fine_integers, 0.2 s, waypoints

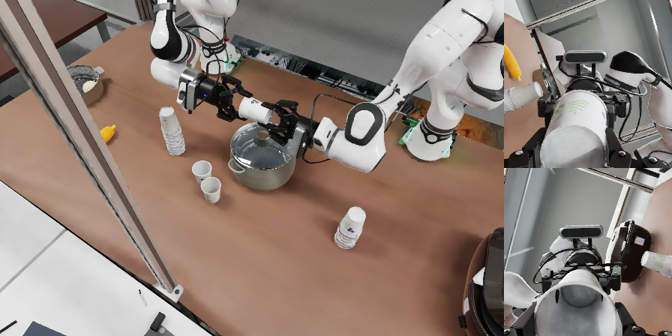R 493 -7 375, -1 100 -1, 34 0 -94, 73. L 492 48 375, 2 -100 0, -34 -1 94, 56. Camera 1142 422 1090, -51 -33 -80, -53 85 -1
49250,-703,37462,-15582,-2783,-2621,7253,49196,4758,37491,15573,-2578,2883,5581

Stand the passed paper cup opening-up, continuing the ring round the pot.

49250,-703,37462,-15583,-2793,-2614,3258,49196,4758,37491,15573,-2578,2884,1608
